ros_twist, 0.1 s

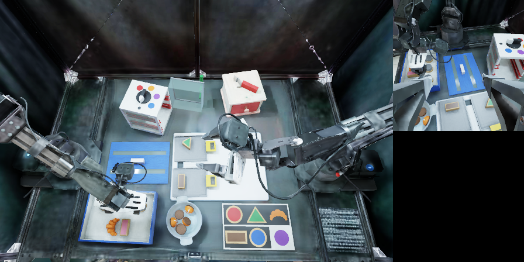R -54 -23 328, 17 86 -48, 98 -19 0, 61. L -167 224 76, 1 2 -100, 3 100 2, 51. Camera -255 -14 878, 42 1 -91, 1 -100 -1

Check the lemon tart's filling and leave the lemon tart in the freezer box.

right_twist: {linear: {x: 0.000, y: 0.000, z: 0.000}, angular: {x: 0.00, y: 0.00, z: 0.00}}
right_gripper: {position: 0.061}
left_twist: {linear: {x: 0.064, y: -0.081, z: -0.067}, angular: {x: 0.01, y: 0.00, z: -0.04}}
left_gripper: {position: 0.051}
